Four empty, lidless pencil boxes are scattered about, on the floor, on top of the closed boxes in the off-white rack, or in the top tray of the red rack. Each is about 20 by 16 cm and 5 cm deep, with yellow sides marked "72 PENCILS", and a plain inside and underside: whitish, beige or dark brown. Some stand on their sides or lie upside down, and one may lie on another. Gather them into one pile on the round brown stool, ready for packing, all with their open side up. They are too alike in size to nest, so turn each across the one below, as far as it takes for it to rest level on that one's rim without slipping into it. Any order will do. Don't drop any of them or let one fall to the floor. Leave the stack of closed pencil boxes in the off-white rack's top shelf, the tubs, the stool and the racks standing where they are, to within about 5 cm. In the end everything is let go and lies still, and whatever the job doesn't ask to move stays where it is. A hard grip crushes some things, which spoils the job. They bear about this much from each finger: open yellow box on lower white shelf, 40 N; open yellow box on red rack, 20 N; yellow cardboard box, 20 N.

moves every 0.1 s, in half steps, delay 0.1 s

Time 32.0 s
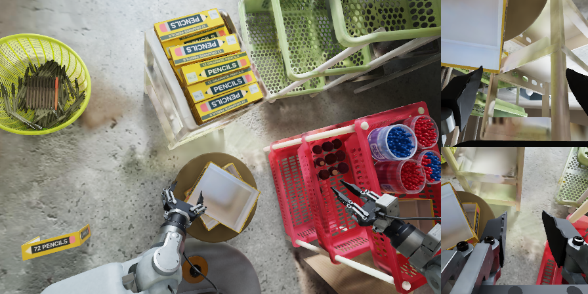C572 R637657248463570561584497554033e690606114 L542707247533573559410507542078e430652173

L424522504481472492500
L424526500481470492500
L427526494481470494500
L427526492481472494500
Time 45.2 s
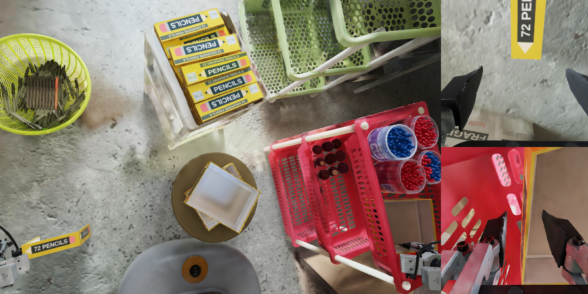C572 R702666197533594501497500600033e654549121 L416751193499600499514499401078e418606130

R500502500500500500495
R500502500500500500495
R500502500500500500490
R500502500500500500490
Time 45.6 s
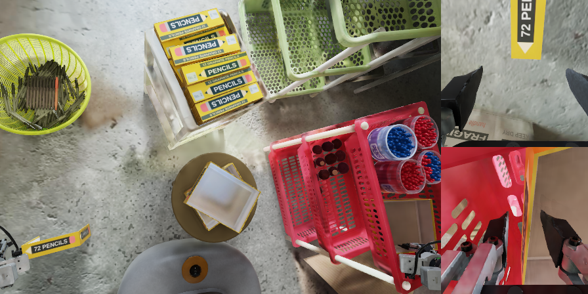C572 R702667197533594501497500600029e655549121 L416751193499600499514499401078e418606130

R500502500500500500490
R500500500500500500490
R500500500500500500490
R500500500500500500491
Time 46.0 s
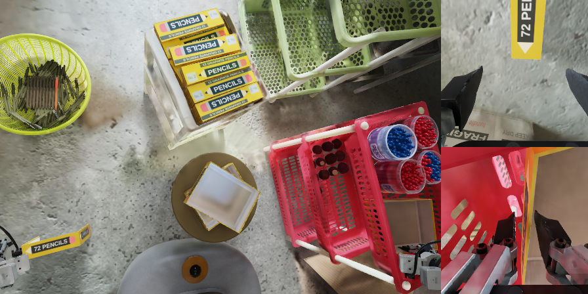C572 R702667197533594501497500600016e655549121 L416751193499600499514499401078e418606130

R500500500500500500493
R500500500500500500495
hold
hold
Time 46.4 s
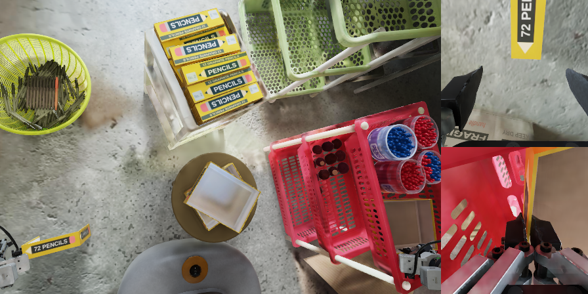C572 R702667197533594501497500600004e655549121 L416751193499600499514499401078e418606130

hold
hold
hold
R500500500500500500496
hold
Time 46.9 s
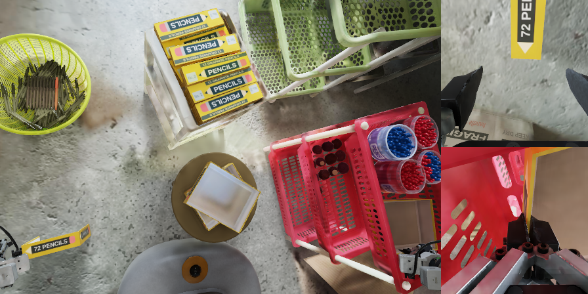C572 R702667197533594501497500600002e655549121 L416751193499600499514499401078e418606130

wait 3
R500500500500500500505
hold
R500482500
R500464500
R502432504
R503412506
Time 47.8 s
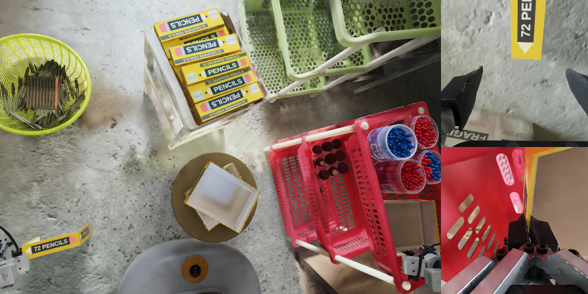C572 R702663196533595500497501600002e653548119 L416751193499600499514499401078e418606130

R505402508
R507402505
R507406505
R505408506
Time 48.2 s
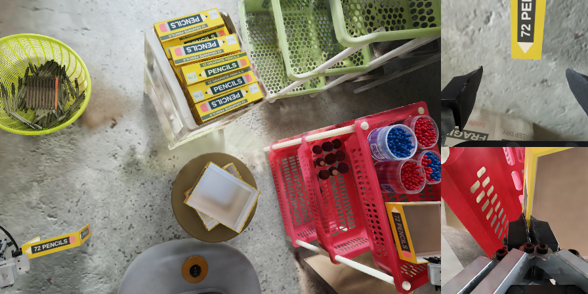C572 R702646196533595500497501600002e646546115 L416751193499600499514499401078e418606130

R505438506
R505464506e467480514
R500486502e473482515
R504492498
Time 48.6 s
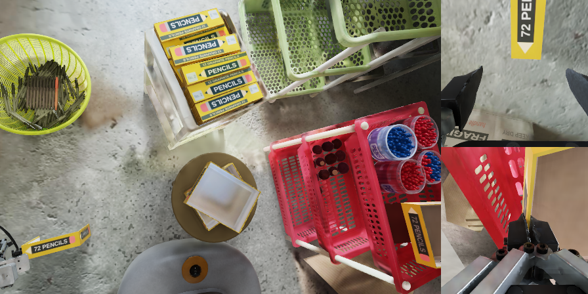C572 R702635197533594501497500600002e641544115 L416751193499600499514499401078e418606130

hold
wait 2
R489492511500496500500e500500502
R460476540504484500500e498500498
R418454577508468497500e493500493
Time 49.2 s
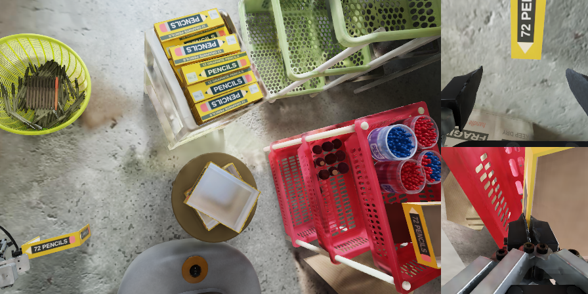C572 R700634199533594502495500600002e639543115 L416751193499600499514499401078e418606130

R377436595510456495500e491500489
R347428595509448493500e488502485
R334428582507444489500e488502485
R333434560507444487500e488502485
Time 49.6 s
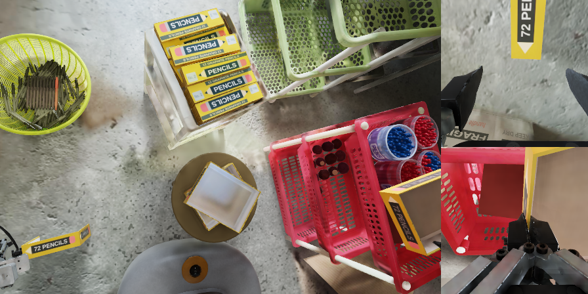C572 R675622217533593518465495593002e638543113 L416751193499600499514499401078e418606130

R349446538505450487500e490502485
R381460519503462488500e493502489
R424476508501476492500e495502494
R468490501502490496500e498500496
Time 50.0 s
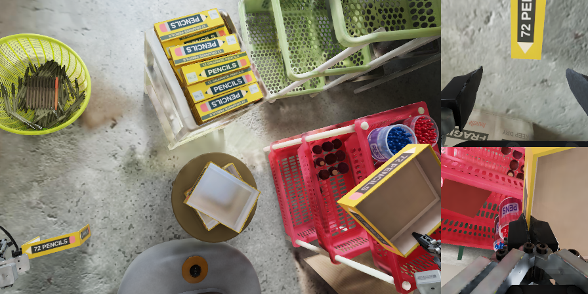C572 R647612224532590530438496578002e636543111 L416751193499600499514499401078e418606130

R494496501
hold
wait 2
R496506504500498498500e501496508
R490526519498498496500e499488528
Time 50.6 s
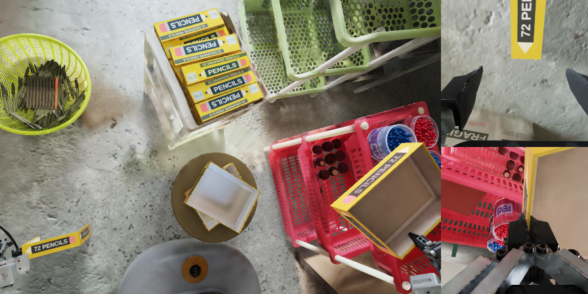C572 R645612224533589532436496577002e636543112 L416751193499600499514499401078e418606130

R480558536493494493500e498476561
R469590550489490489500e496468593
R458620557487486487500e495468619
R446646556485480488500e495474641
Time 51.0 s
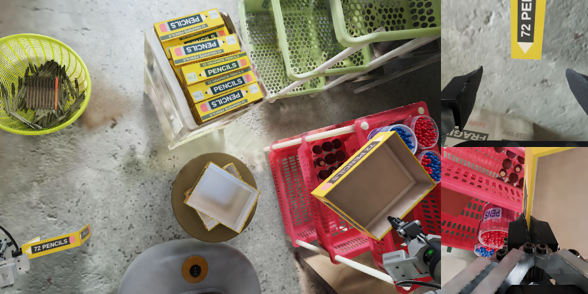C572 R641624233537588530432503574002e635539125 L416751193499600499514499401078e418606130

R435668549485474490500e495484657
R421682535487468493500e493500666
R407688516486462497500e494516668
R395688493486458503500e495532665
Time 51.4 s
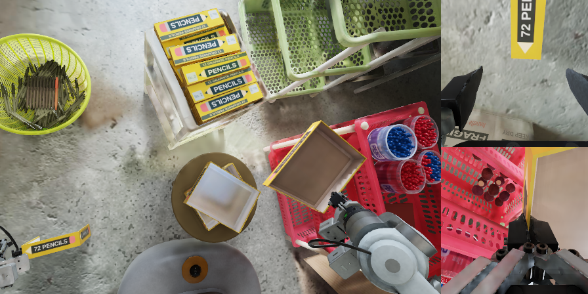C572 R626656245537587532420512559002e634537155 L416751193499600499514499401078e418606130

R386678472487458509500e494546655
R384662450488460515500e495556639
R387636442488464517500e497560619
R401606436488472517500e498558597
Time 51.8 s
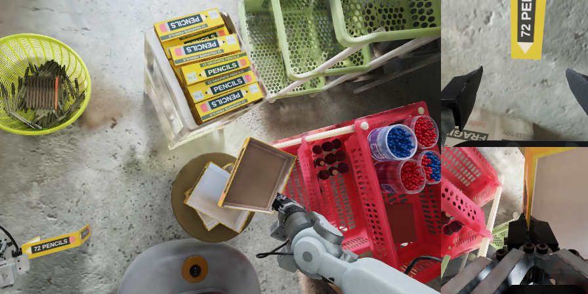C572 R603689241520591535406508533002e633545184 L416751193499600499514499401078e418606130

R422574446492478517500e499546568
R452542463495486511500e500528538
R482518480496496504500e500514516
R495504494
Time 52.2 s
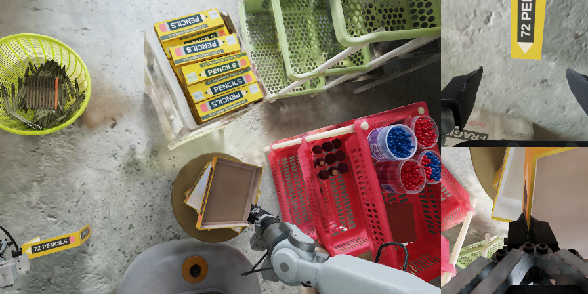C572 R590702232507594533402501520002e633553197 L416751193499600499514499401078e418606130

hold
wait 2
R500508498
R500516498
R502524498
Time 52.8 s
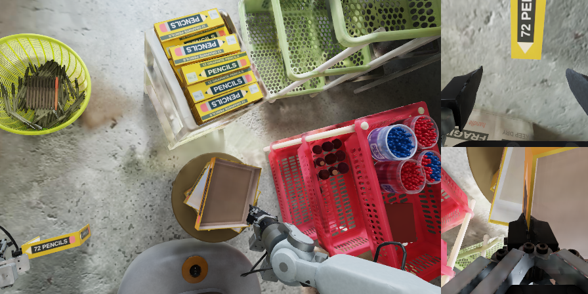C572 R589703232507594532402500520002e633555198 L416751193499600499514499401078e418606130

R502526502e509530529
R502518502e517528524
R498510498
R498502500500500500525
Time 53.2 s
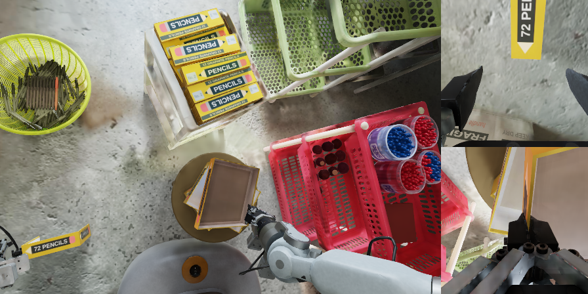C572 R590707232507595532402500520002e634558202 L416751193499600499514499401078e418606130

R500500502500500500525
R500500502502500500520
R500500500500500500507
hold
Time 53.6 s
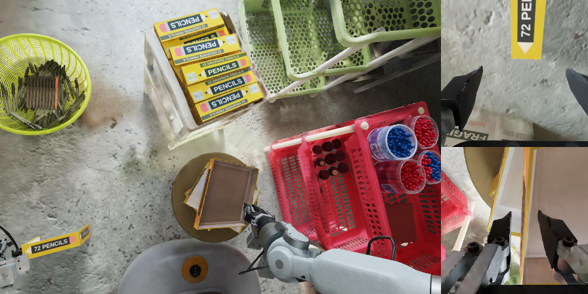C572 R589707232507594532402500521025e634559202 L416751193499600499514499401078e418606130

hold
hold
hold
R500480498500500500512
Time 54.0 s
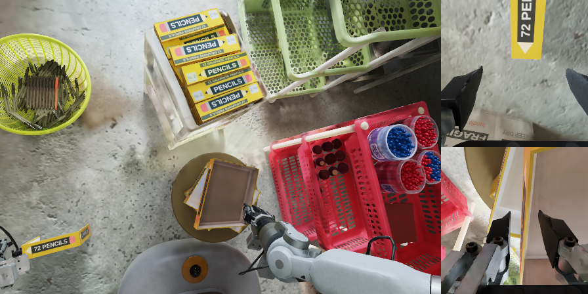C572 R589707232507595532402500520026e634558201 L416751193499600499514499401078e418606130

R497460494500500500512
R495428490502500500533
R495408488500498500527e544458419
R490394503496500498525e545462415
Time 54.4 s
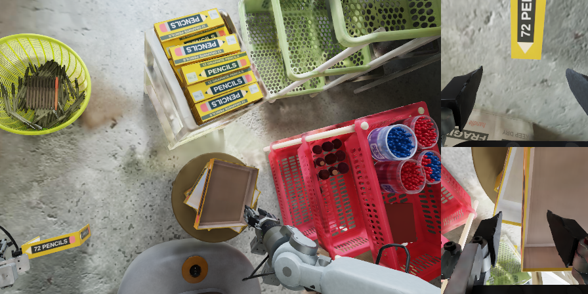C572 R589698230508595531402501521050e638554194 L416751193499600499514499401078e418606130

R488388515492502497512
R485378526496502498506
R488374523
R493374513
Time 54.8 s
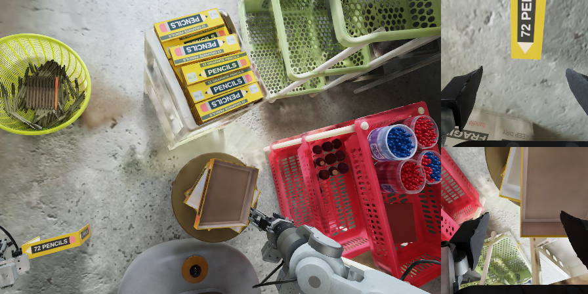C572 R588676230510596525402505522068e645547178 L416751193499600499514499401078e418606130

R497374506506500501500
R498374502508498503500
R498374500508498503500
R502376498509498505500
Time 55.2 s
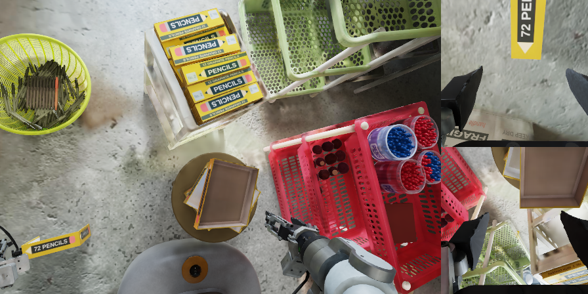C572 R588651230510596527402504521068e651545162 L416751193499600499514499401078e418606130

R502378498511498505500
R500414498508498503500e495490434
R498450500e478482448
R504482502
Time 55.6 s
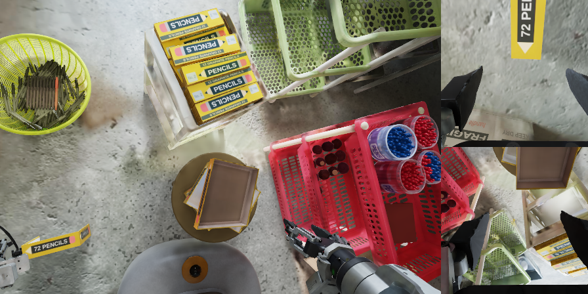C572 R588632229507594532402501520068e654545150 L416751193499600499514499401078e418606130

R502494502
hold
hold
L502526498
L502550496
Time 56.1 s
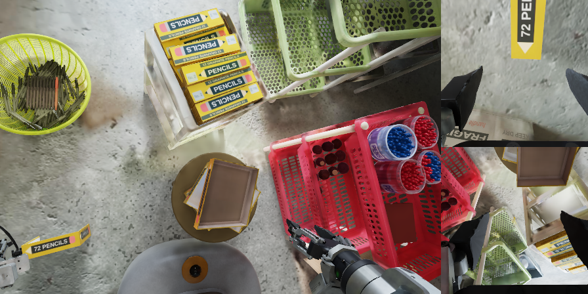C572 R589630229507594533402501520068e653544147 L415751193499600500514500401078e418607131

L505570489
L503572492
L501574492
L501574494
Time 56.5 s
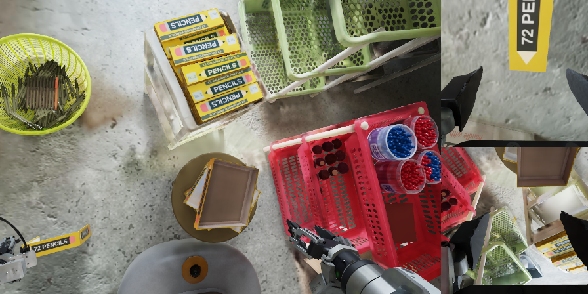C572 R589630229507594532402501520068e653544147 L416764192499600500514500401078e417615135

L499572494
L500570496
L498554496
L498538496
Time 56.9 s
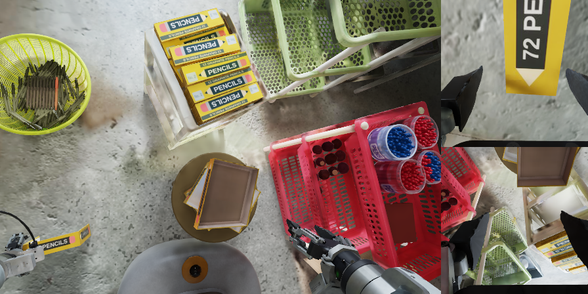C572 R589630229507594532402501520068e653544147 L417778192499600500514500401078e417624139

L498520498
L502508496
L502502498500498498495
L502502498500498498495
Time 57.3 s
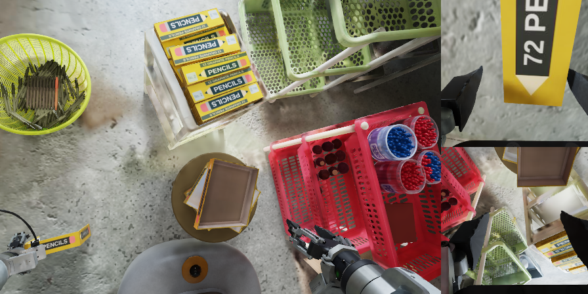C572 R589630229507594532402501520068e653544147 L416781192499600500515500401078e417628140

L498502498500500500490
L500502498500500500490
L502502498500500500490
L502502498500500500490
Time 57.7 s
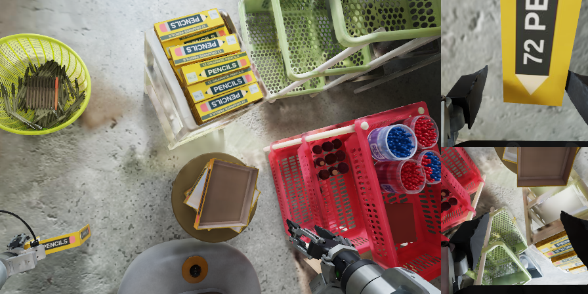C572 R589630229507594532402501520068e653544147 L416781192500600500515500401067e417628140

L502500500500500500490
L502500500500500500490
L502500500500500500490
L502500500500500500490
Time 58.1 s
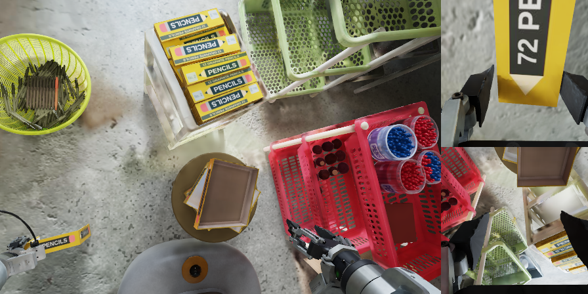C572 R589630229507594532402501520068e653544147 L416781191499600500515500401055e417628140

L500500500500500500490
L500500500500500500490
L500500500500500500495
L500500500500500500495
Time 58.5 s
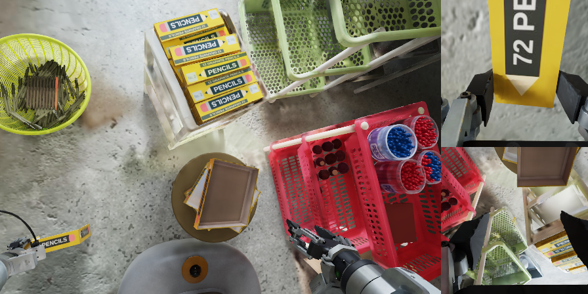C572 R589630229507594532402501520068e653544147 L416781191499600500515500401051e417628140

L500500500500500500495
L500500500500500500505
L500482500
L500464500
L498440504
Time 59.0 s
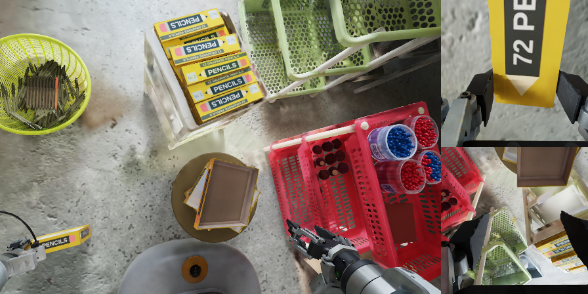C572 R589630229507594532402501520068e653544147 L416779190499600499515499401051e417626139

L501428508
L503452508
L503480506
L504494504
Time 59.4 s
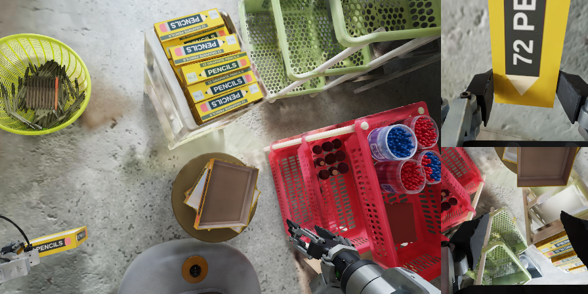C572 R589630229507594532402501520068e653544147 L416769191499600499515499401051e417618136

L498496504
L498496504
L498496504
L498498504
L498498504
hold
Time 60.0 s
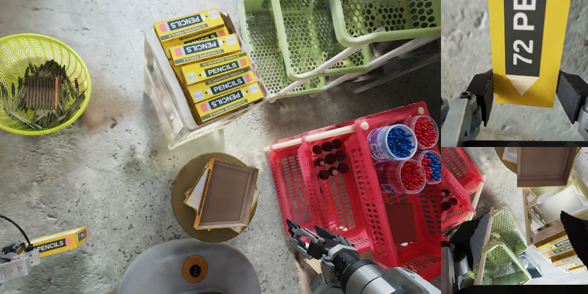C572 R589630229507594532402501520068e653544147 L416769191499600499515499401051e417618136

hold
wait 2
L511492509504502498500
L522484520510502497500
L540472532517504494500
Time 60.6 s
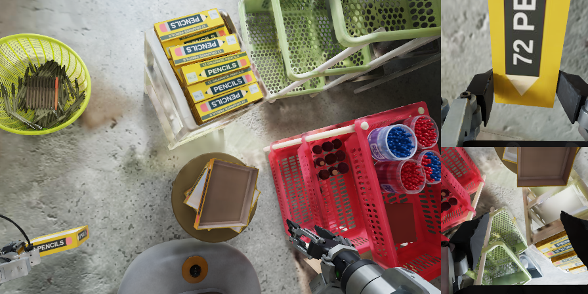C572 R589630229507594532402501520068e653544147 L417768192500600501515501401051e417617136

L552464535521506492500
L556462532521508492500
L556464532519506494500
L558464532519506492500
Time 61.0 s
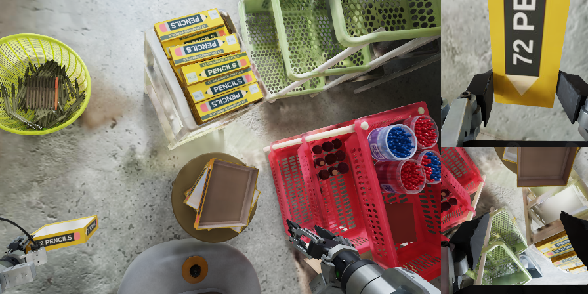C572 R589630229507594532402501520068e653544147 L426760201505599516511516402051e417611133

L558462534521506492500
L567450541527508491500
L584438549533508488500
L592430551535510486500
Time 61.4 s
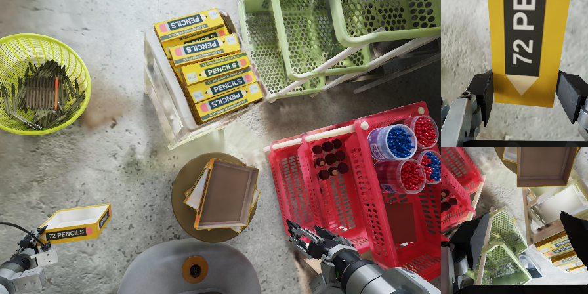C572 R589630229507594532402501520068e653544147 L438750210511593534509533406051e418605130

L592430549535510486500
L589428547537508488500
L589428545535508488500
L591426543535508486500
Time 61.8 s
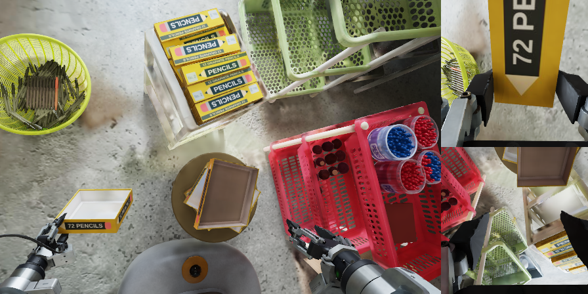C572 R589630229507594532402501520068e653544147 L455735222521580556507556418051e420600128

L589424545535508488500
L591424539535510488500e499498510
L591422539535510486500e497504512
L592426532533510486500
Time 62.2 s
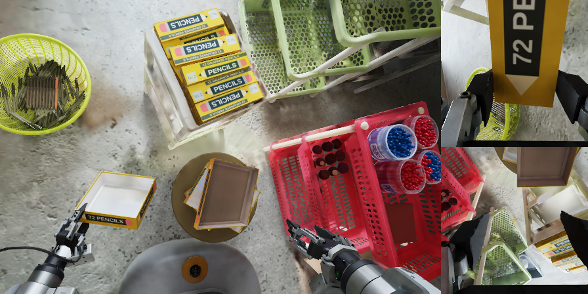C572 R589630229507594532402501520068e653544147 L472718232530561573508575435051e420600128

L594424532533510488500
L597426528533512488500
L601426527531514489500
L586442519525512491500
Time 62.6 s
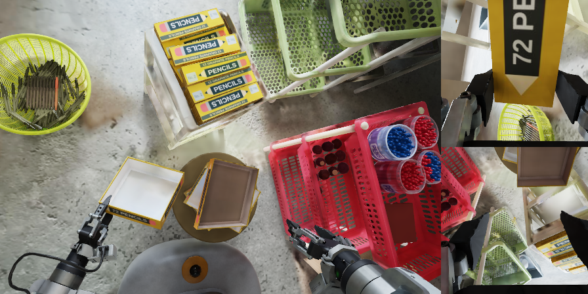C572 R589630229507594532402501520068e653544147 L490702239540539583510588453051e419604130

L572450513521510494500
L565460509518510496500
L569462509518510496500
L571464509518510498500
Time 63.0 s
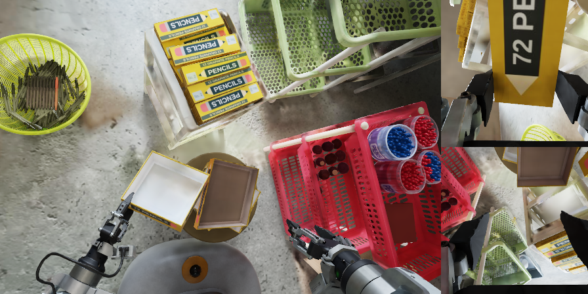C572 R589630229507594532402501520068e653544147 L505693242547526584510594466051e417612133

L571466505518512498500
L573468502518512500500
L571470503518512502500
L575472502516512502500
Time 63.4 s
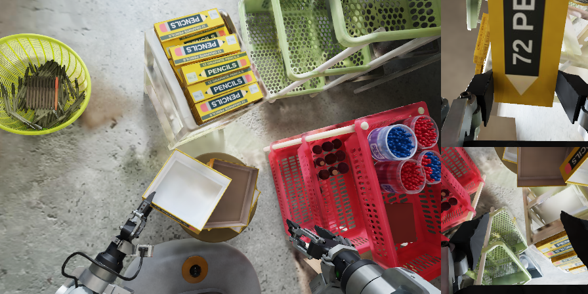C572 R589630229507594532402501520068e653544147 L518687243554515583507597477051e417621138

L573476502516510502500
L574476498516512502500
L574480496517512504500
L574484496517510506500
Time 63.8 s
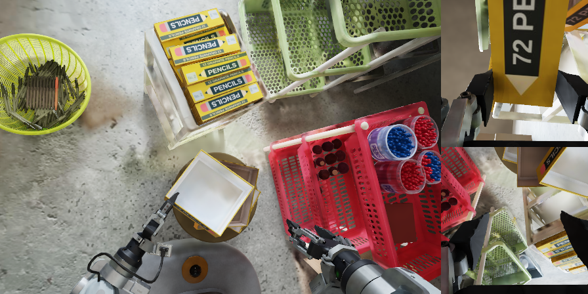C572 R589630229507594532402501520068e653544147 L533682243560508580503599488051e418632143

L574488494517510506500
L546494495510506503500e511544509
L536510496508504503500e513544507
L536520498509504505500
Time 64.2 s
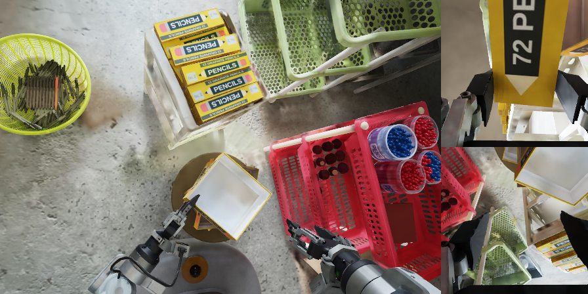C572 R589630229507594532402501520068e653544147 L545680242564502577498600499051e420642147

L538520496509506505500
L522516498504504504500
L510518499
L504522500
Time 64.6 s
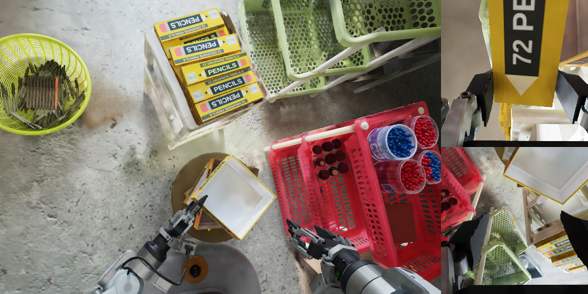C572 R589630229507594532402501520068e653544147 L551683241566501575495600503051e422649149

L502522498
L502520498
L504518498
L504518498
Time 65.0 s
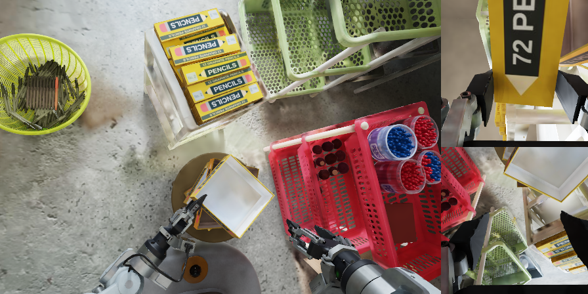C572 R589630229507594532402501520068e653544147 L551687242566501575495600503051e423651150

L504516496
L502514496
L502510496
L502506498
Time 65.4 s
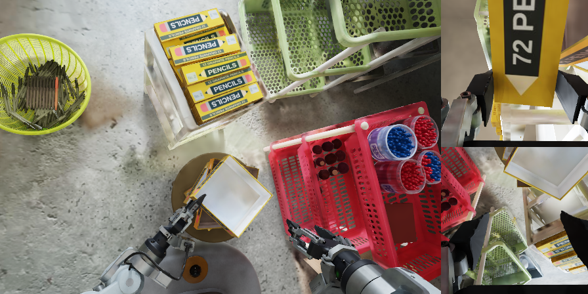C572 R589630229507594532402501520068e653544147 L551689242566501575495600503051e423652150

L504502496
L504500496
L504500496
L504500496
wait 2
